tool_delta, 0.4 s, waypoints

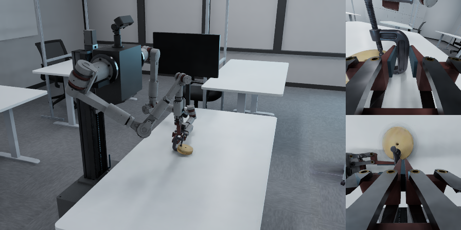R 35 733 1735, 1 100 -1, -34 0 -94, 0. L 16 804 1766, -37 11 -92, -92 -19 34, 21. Camera 865, 0 34 94, 100 0 0

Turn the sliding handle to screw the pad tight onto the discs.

R498499500499500500500 L497499499500496499479
